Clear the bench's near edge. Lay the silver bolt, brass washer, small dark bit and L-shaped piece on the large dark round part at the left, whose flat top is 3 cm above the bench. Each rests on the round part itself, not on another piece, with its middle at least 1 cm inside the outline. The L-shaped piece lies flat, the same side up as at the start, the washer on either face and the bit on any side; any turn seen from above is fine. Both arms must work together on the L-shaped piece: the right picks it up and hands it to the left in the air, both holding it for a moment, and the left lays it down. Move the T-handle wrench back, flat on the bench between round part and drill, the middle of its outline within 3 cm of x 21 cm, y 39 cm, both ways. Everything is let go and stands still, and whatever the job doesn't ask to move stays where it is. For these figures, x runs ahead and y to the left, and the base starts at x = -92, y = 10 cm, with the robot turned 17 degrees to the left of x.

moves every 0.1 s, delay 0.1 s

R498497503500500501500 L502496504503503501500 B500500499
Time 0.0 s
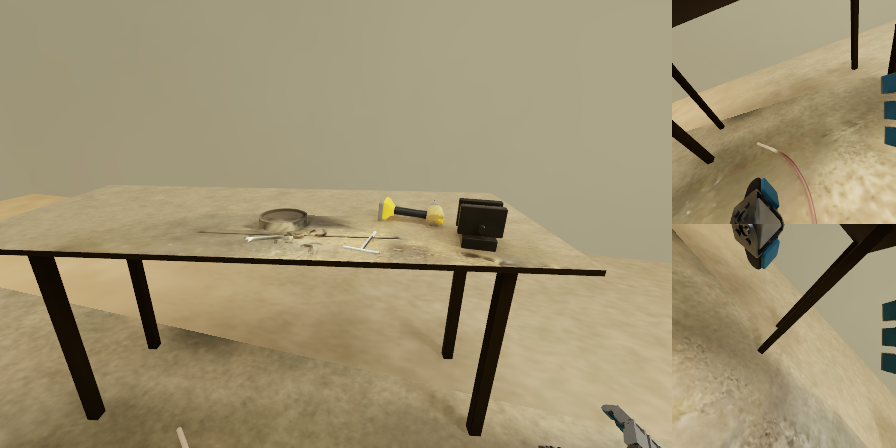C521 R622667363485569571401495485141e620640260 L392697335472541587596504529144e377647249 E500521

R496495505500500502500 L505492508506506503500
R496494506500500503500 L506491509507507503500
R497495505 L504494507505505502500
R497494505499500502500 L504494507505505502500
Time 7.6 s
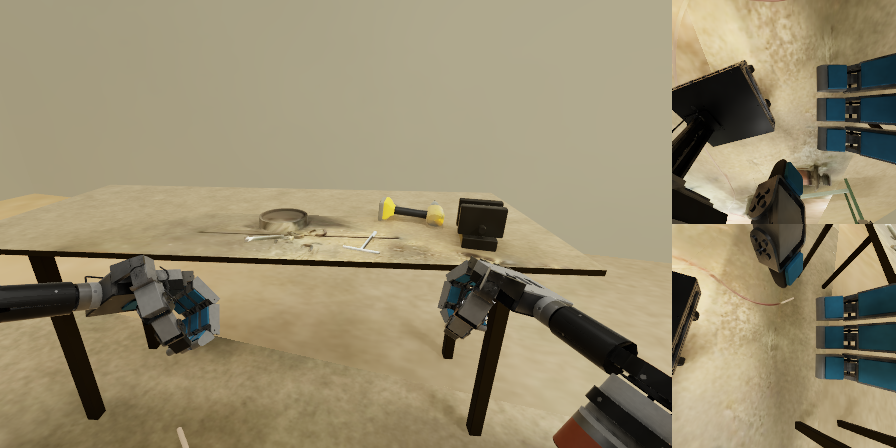C521 R553596371459591496463479410028e625616296 L440594356542574447505556583028e351600299 E500521

Re523482508
Re525478508
Re525475508
Re527470509
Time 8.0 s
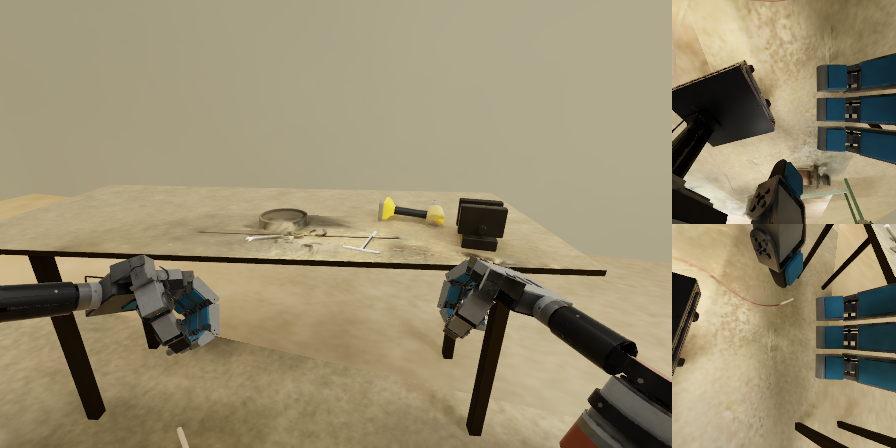C521 R553595371458591496463480409028e631610298 L440594356542574447505556583028e351600299 E500521

R502502501e529466509
R503503501e528463508
R504504501e526463507
R504504502e522464502
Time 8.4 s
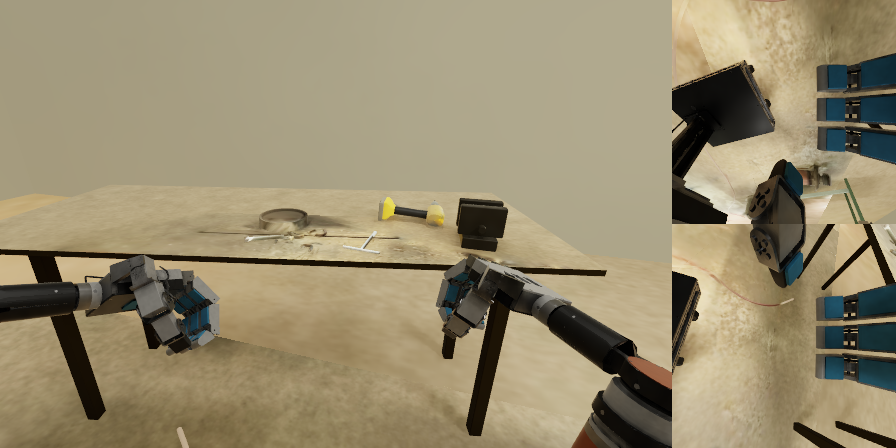C521 R552595371459591497464480409028e638600301 L440594356542574447505556583028e351600298 E500521

R504504502e519464499
R504502501e517462498
R503503501e515465498
R502505500e512468497 L500503500
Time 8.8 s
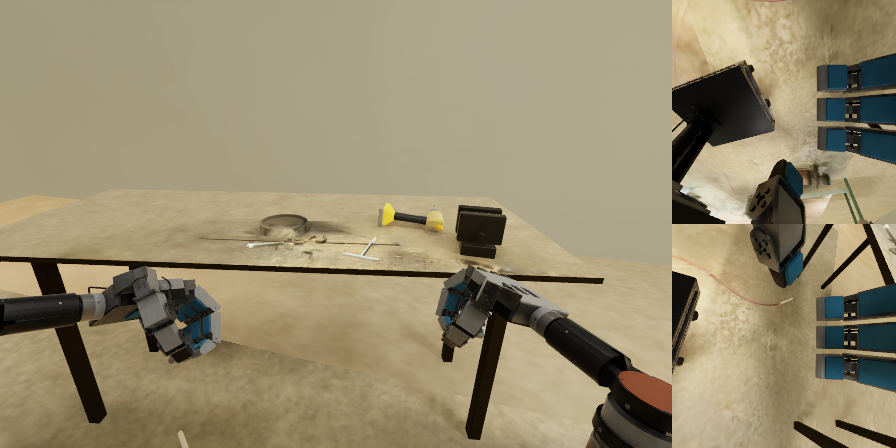C520 R553600372459591497463480409028e643596301 L440599356543574448505556583028e351603295 E500521

R502507500e511471497 L500505500
R502508500e509473497 L500506499
R501509499e508474497 L500508499
R501509499e506475497 L500508499
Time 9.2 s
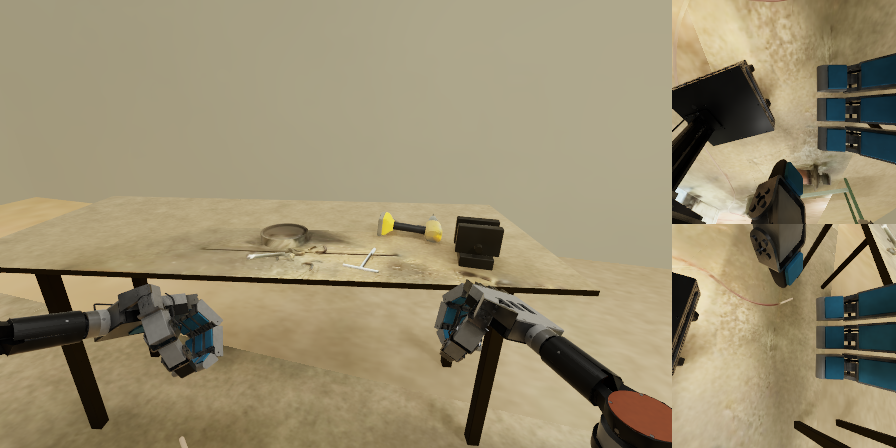C520 R557607368459591497463480409029e650592297 L445605353543574448505556583029e355605289 E500521

R501509499e505475498 L500508499
R500509499e504476499 L500508500
R500509499e502477499 L500509500
R501509499e502477499 L500509499
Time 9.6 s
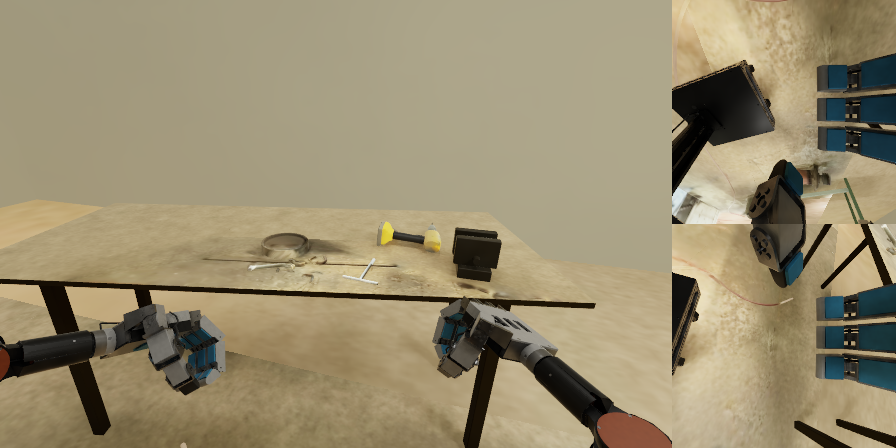C521 R555616371459591497462480410029e648592299 L442615356542574447505556583029e352611288 E500521

R501510499e501477500 L500508499
R500509499e499478500 L500509500
R500509499e498479501 L500509499
R500509499e498479501 L500509499
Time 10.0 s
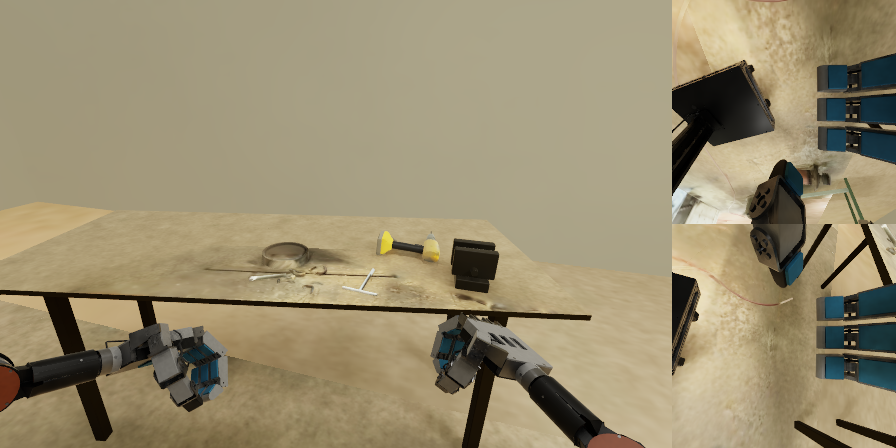C521 R555624373459591497462479410029e648592301 L442623359542574447505556583029e352614287 E500521

R501509499e497480502 L500509500
R500509498 L500508499
R500509499 L500509499
R500509500 L500510500
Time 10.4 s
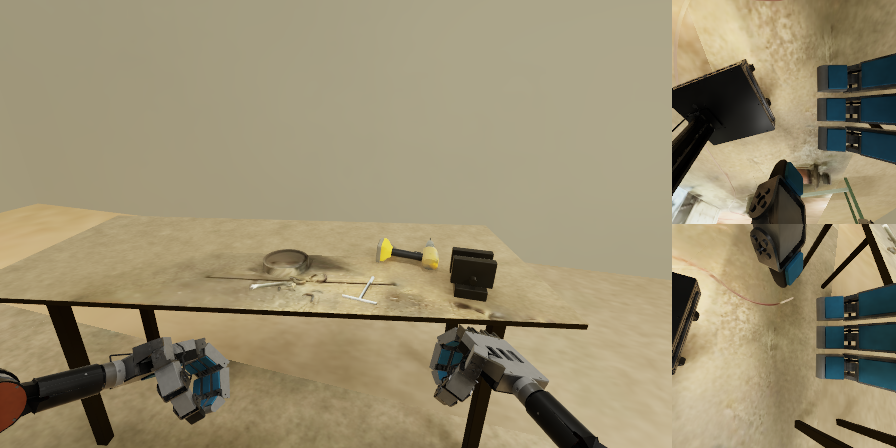C521 R554634374459591497462480410029e646595302 L441633360542574447506556582029e351620286 E500521

R500508500 L500508501
R500505499 L500505500
R500503499 L500503500
L500502500
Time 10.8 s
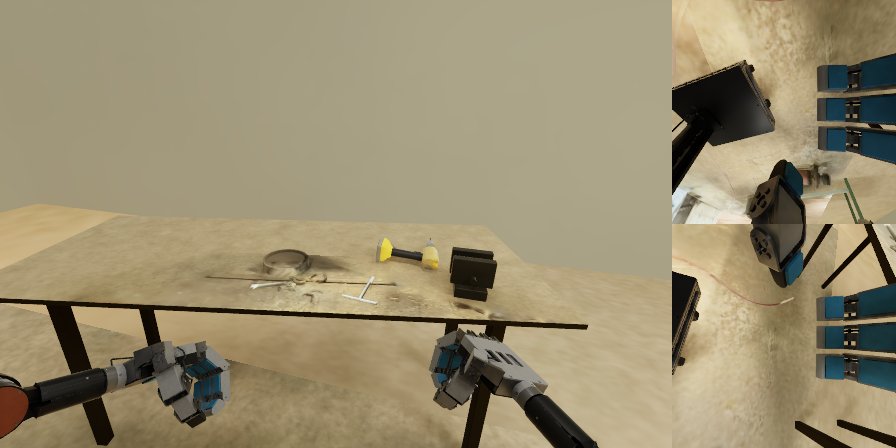C520 R555634372459591497462479410029e647593300 L442632357542574447505556583029e351618282 E500521

hold
R493491493504494497500 L499492501507503504500
R487482486507487494500 L498483503514506508500
R486478485507486493500e511502493 L498479503515506508500e484477509
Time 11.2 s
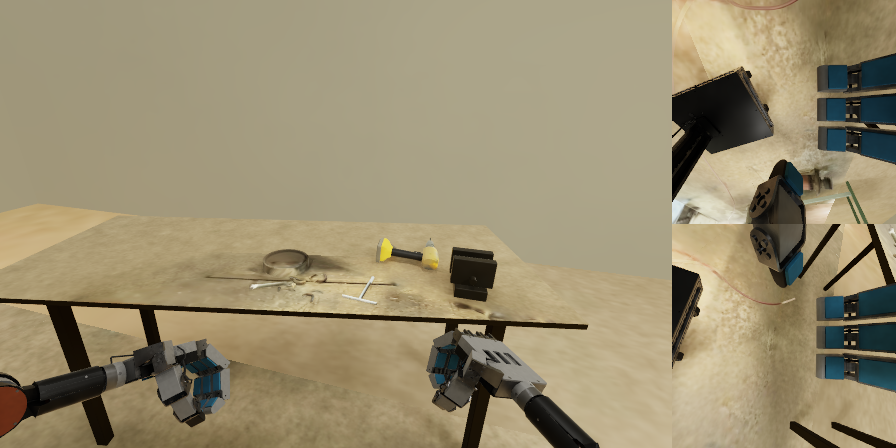C520 R552631369462593497468484407029e647592299 L441630357537579452506550586029e350617283 E500521

R486478485508486493500 L498479503515506508500e481473508
R485478484508486494500 L496481503516506509500
R487478485508486493500 L498480503516506508500
R486477485508486493500 L498480503515506508500e481464508
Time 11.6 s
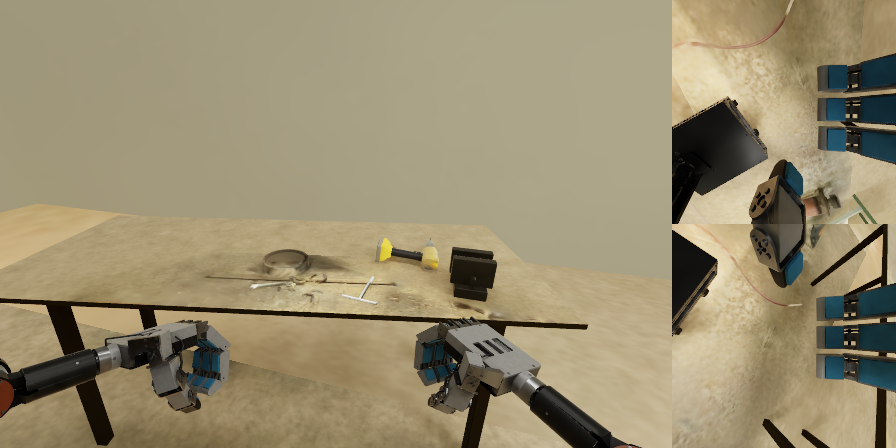C520 R546622362473596501489498401029e651592297 L440621359523592469509529595029e344607286 E500521

R486478485508486493500 L497480503515506509500e479456509
R485478485508486493500 L496480503516506509500
R485478485508486493500 L497479503516506509500
R491486491504492497500 L499488502508504505500e492471504
